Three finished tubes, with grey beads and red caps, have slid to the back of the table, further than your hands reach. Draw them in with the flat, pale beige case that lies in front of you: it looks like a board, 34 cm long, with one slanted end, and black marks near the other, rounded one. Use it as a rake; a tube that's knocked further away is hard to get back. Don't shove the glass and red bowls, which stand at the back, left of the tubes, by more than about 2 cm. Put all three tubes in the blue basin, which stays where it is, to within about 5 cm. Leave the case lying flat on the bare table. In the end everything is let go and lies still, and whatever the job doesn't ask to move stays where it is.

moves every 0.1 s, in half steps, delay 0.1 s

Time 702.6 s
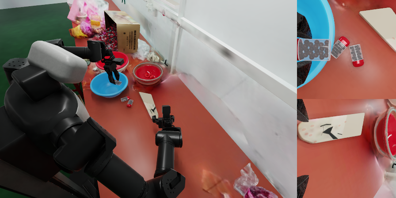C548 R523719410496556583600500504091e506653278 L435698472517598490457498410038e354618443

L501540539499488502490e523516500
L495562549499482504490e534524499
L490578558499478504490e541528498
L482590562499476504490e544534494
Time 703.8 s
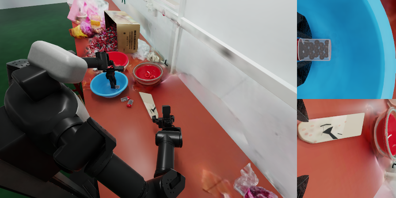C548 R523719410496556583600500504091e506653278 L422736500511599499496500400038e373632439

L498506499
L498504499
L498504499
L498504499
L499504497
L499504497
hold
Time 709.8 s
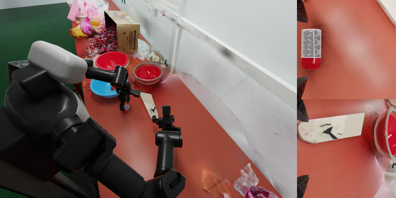C548 R523719410496556583600500504091e506653278 L454738440500600500475500403091e389639432

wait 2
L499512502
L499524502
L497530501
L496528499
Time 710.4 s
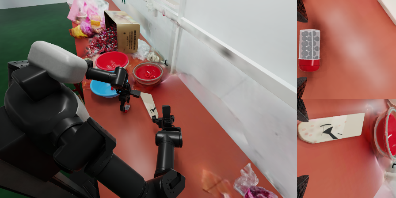C548 R523719410496556583600500504091e506653278 L454740440501600500475500403091e389640432

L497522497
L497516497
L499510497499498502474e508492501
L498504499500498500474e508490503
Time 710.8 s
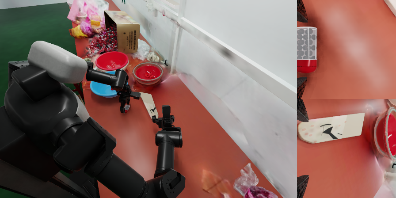C548 R523719410496556583600500504091e506653278 L453744440500600499475499403090e389641431

L502498507502500501478
L501498504500500500488
L500498500500500500488
L500498500500500500488
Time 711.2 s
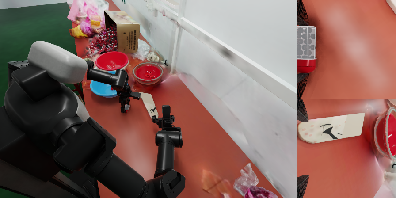C548 R523719410496556583600500504091e506653278 L453745440500600500476500403078e390640431

L499474502
L498448506
L493418519499500496490
L484402526
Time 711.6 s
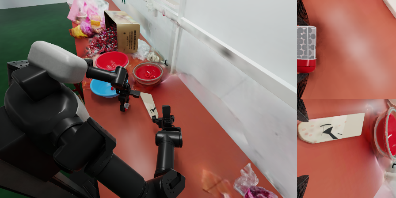C548 R523719410496556583600500504091e506653278 L452738440500600499476499403078e388637433

L471398541500498494490
L469402546501498492490
L454416558500496494490e434422536
L448424564500498494490e430416530
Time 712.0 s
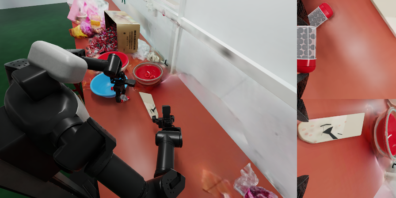C548 R523719410496556583600500504091e506653278 L447721446503600499476499403078e379628440

L438432580504496495490
L435438575502496494490
L437440571500498494490
L434440572499498496490
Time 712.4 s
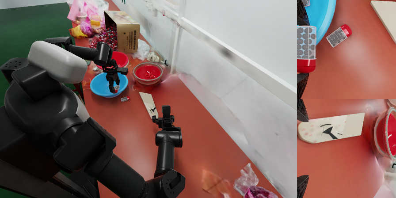C548 R523719410496556583600500504092e506653278 L435705461509600498478500402078e363613444

L435442570499496496490
L435442570500496494490
L445450559499496496490
L456460546501496496490
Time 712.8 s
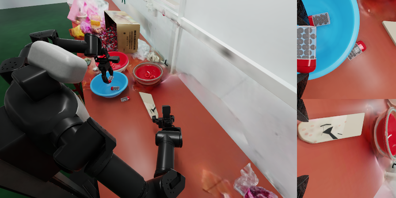C548 R523719410496556583600500504092e506653278 L423694475512599497480499402078e349605443

L479480524
L490494509
hold
hold
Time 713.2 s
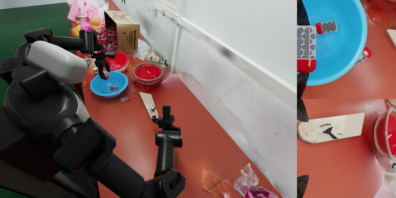C548 R523719410496556583600500504092e506653278 L418690479514599498481500402078e345603442

hold
L501508504e504502501
L500526517499500502490e514510503
L496554535499496504490e525524507
L488584545498494506490e533536508
L480604550500494506490e538546505
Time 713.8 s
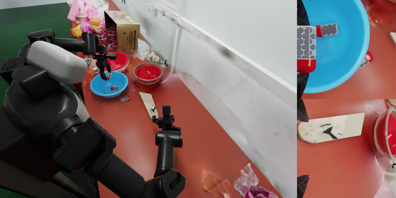C548 R523719410496556583600500504092e506653278 L418697484513599498482500402078e348606443

L469618551501494509490e539554503
L457628544500494511490e540562499
L449628537500496511490e538564494
L442620526500496513490e533562490
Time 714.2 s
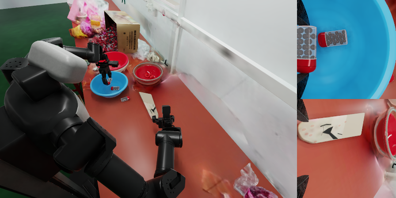C548 R523719410496556583600500504092e506653278 L412720494508600499485500401078e356616443

L443602516500496511490e527556488
L455580507501498509490e519544490
L469550504500500506490e511528493
L490520499e505512498
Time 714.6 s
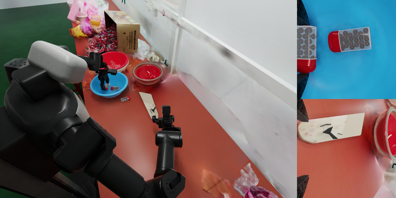C548 R523719410496556583600500504092e506653278 L402738498500600500486500401078e361626442

L500504500
hold
hold
hold
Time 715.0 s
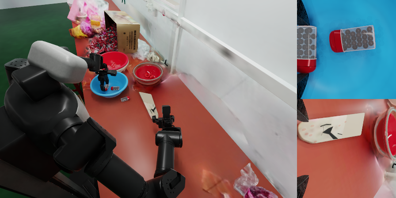C548 R523719410496556583600500504092e506653278 L401740498500600499486499401078e361627441

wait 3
L501498498500500500514
L500496500500500500514
L500492500500500500512
L497488501502498501506
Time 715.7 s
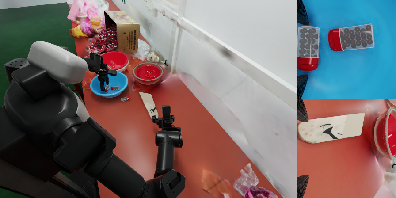C548 R523719410496556583600500504092e506653278 L402739498500600499486499401087e361627441

L508466494504504501500
L521446488503508503500
L550436471508520507500
L572438453511532512500
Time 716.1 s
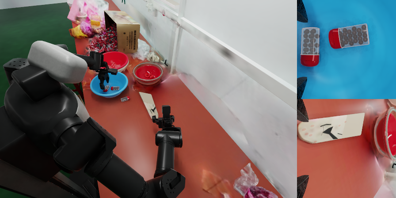C548 R523719410496556583600500504092e506653278 L404732496497600502482501402091e360623442

L586440441510538514500
L586440443512536515500
L584440443512536515500
L584440443512536515500
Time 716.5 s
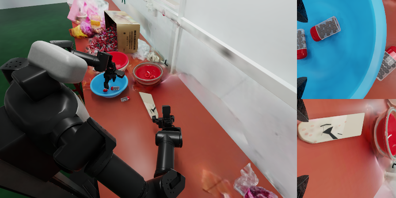C548 R523719410496556583600500504092e506653278 L420720485488599511459506409091e366616444

L581440444512536515500
L581440444514536515500
L581440446514536515500
L581440446513536517500
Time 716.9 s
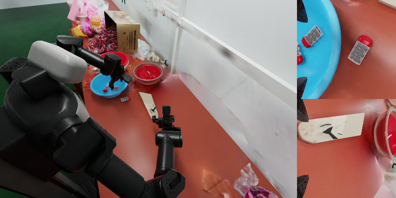C548 R523719410496556583600500504092e506653278 L436708474482596523437507423091e380609443

L567448456512530515500
L555458464509526510500
L525478483504514506500
L508492496
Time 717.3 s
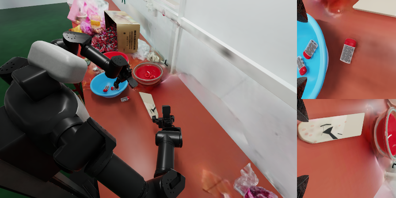C548 R523719410496556583600500504092e506653278 L449699465480592533423506437091e393601439

L496498505
L497498503
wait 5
L501524504503502503500e510512495
L501580509507512509500e533544484
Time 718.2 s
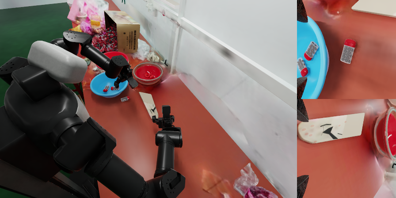C548 R523719410496556583600500504092e506653278 L449699465479592534422506438091e395602438

L500644506511524517500e555580471
L495674496512532521500e562602456
L498660489510534519500e553598451
L498606487506524513500e534566463
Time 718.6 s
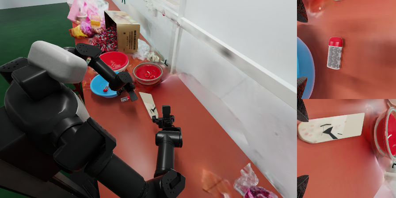C548 R523719410496556583600500504092e506653278 L450725467478587545412502453091e403615433

L498546493502510505500e515530482
L502510501
hold
hold
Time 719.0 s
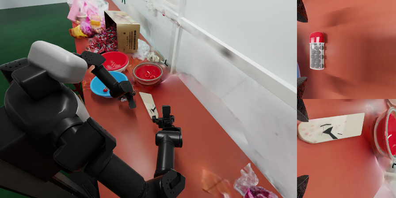C548 R523719410496556583600500504092e506653278 L450734466478585548408500460091e407622429

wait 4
L495518507500496500500
L491534514500494500500
L490538518
L491534518
L493524514
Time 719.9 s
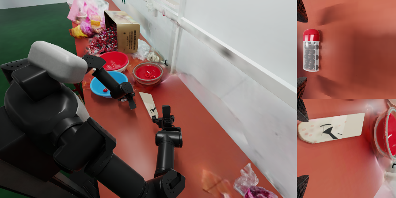C548 R523719410496556583600500504092e506653278 L449740469477585548409499458091e407627428

L494518511e485526499
L499510504500500500474e487520500
L494506498498496499474
L502500501500498500478
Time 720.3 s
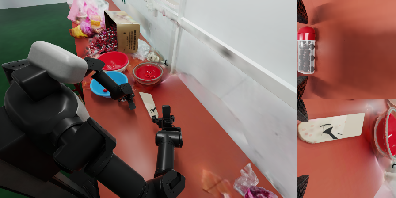C548 R523719410496556583600500504092e506653278 L448744470477585548409499458083e405631427

L501498503500500500488
L500498500500500500488
L501498498500500500488
L512476491
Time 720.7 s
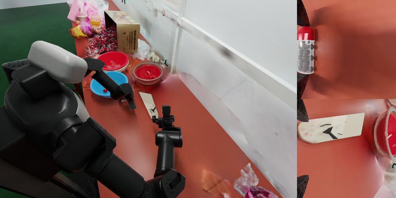C548 R523719410496556583600500504092e506653278 L448744470477585548409499457078e406630427

L523454483
L538424477499502497490
L542406472497504497490
L528392487493506495490
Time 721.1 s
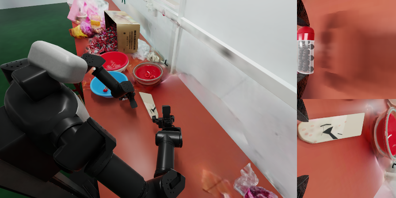C548 R523719410496556583600500504092e506653278 L452733466477585547409499458078e406623429

L511386498489510494490e452414547
L478394520486510493490e416416557
L456406529484510492490
L432420544486510493490
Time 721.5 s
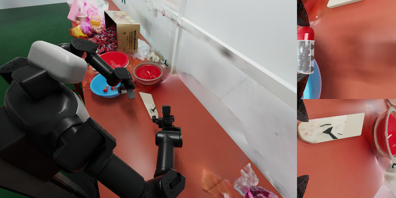C548 R523719410496556583600500504092e506653278 L452713466483590541407499464078e395607438

L421432549487510493490
L427450544491506497490
L443460535493504495490
L471478517
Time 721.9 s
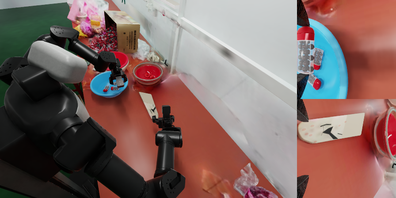C548 R523719410496556583600500504092e506653278 L438701474489594533404499471078e374596444

L488492509
hold
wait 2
L494524511e502510501
L474584531e501540504
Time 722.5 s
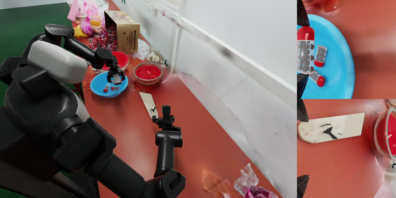C548 R523719410496556583600500504092e506653278 L436699476491594533404500471078e369596444

L436654549e501576504
L398694549e495596502
L384680540498498506490e491590497
L407624522e491562495
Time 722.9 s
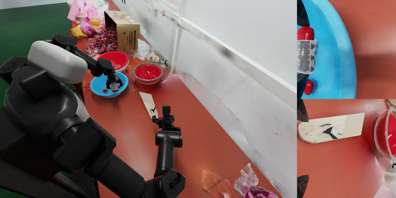C548 R523719410496556583600500504092e506653278 L427723484493594533404502472078e370607445

L452554509e494528498
L489512502
hold
hold
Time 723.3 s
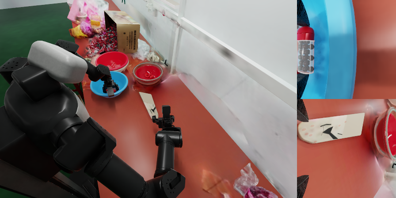C548 R523719410496556583600500504092e506653278 L416739487490594533404500472078e368614444

hold
L500498500500500500514
L500496500500500500514
L500492500500500500512
L500490500500500500506
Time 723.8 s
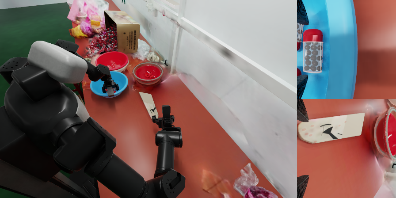C548 R523719410496556583600500504092e506653278 L416739487490594532404500472088e368614444

L500466500
L500442500
L498410499
L494394494
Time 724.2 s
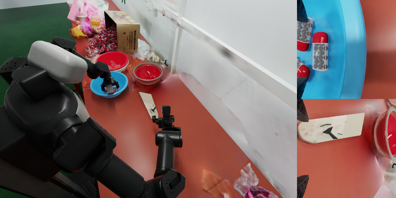C548 R523719410496556583600500504092e506653278 L416730486490594532404499472091e364609445

L491386490
L488386487
L489406488
L493426489
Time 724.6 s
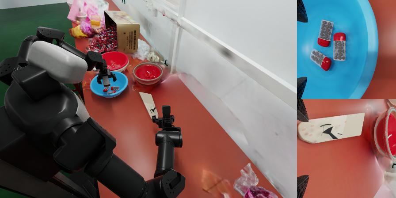C548 R523719410496556583600500504092e506653278 L413709484490594532404499472091e354597444

L496460494
L498486499
L496500499
hold
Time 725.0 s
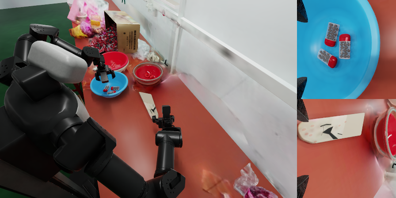C548 R523719410496556583600500504092e506653278 L413701484490594533404500472091e349594443

hold
hold
hold
hold
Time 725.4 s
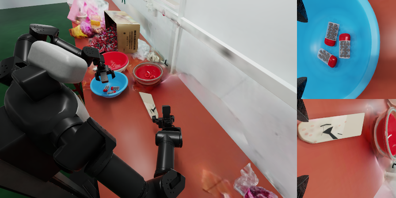C548 R523719410496556583600500504092e506653278 L413701483490594533404500472091e349594443

hold
hold
hold
hold
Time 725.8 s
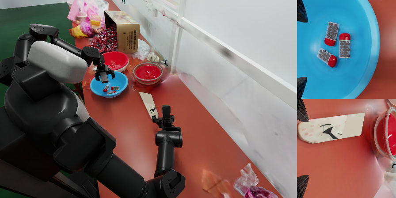C548 R523719410496556583600500504092e506653278 L413701483490594533404500472091e349594443

hold
hold
hold
hold
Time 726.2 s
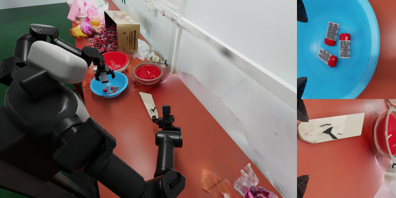C548 R523719410496556583600500504092e506653278 L413701483490594533404500472091e349594443

done
